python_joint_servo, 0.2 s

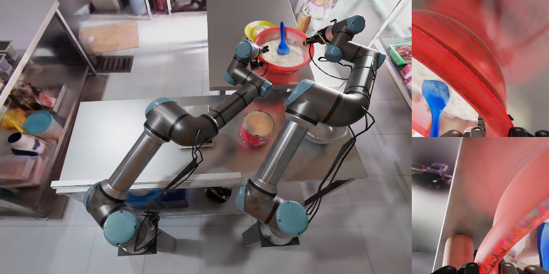R joints 55 -37 45 -124 -58 -42, 907 -601 207, 61 23 -76, -28 96 7, 18. L joints 43 -27 35 -147 -80 -42, 844 -321 209, 64 -41 -64, 16 89 -42, 23. Camera -113 -4 1056, 48 -1 -88, -5 -100 -2
right.servo_j([0.953, -0.644, 0.787, -2.157, -1.004, -0.736])
right.gripper.move(0.018)
left.servo_j([0.758, -0.467, 0.606, -2.570, -1.388, -0.729])
left.gripper.move(0.023)

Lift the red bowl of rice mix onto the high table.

right.servo_j([0.951, -0.644, 0.791, -2.159, -1.006, -0.738])
right.gripper.move(0.000)
left.servo_j([0.761, -0.466, 0.611, -2.569, -1.392, -0.730])
left.gripper.move(0.048)
